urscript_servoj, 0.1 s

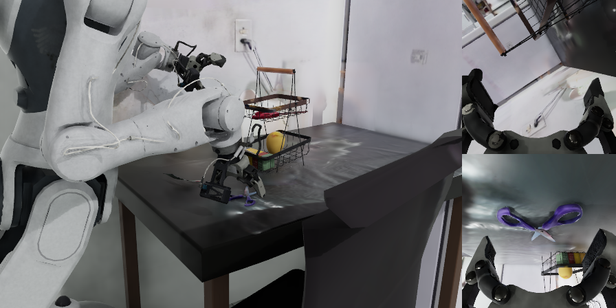R joints -100 -90 88 -120 93 20 -76, 328 -175 21, 38 18 -90, -39 92 2, 121. L joints 86 -95 -97 -129 -139 -30 58, 469 179 269, 85 -38 -37, -14 52 -85, 120. Camera -229 -1022 394, 51 82 -26, 85 -53 0
servoj([-1.7443, -1.5692, 1.5290, -2.0979, 1.6146, 0.3406, -1.3325]) # right
rq_move(0) # right
servoj([1.5054, -1.6509, -1.6862, -2.2443, -2.4249, -0.5237, 1.0150]) # left
rq_move(2) # left

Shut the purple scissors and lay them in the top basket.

servoj([-1.7491, -1.5620, 1.5319, -2.0639, 1.6078, 0.3440, -1.2902]) # right
rq_move(9) # right
rq_move(0) # left
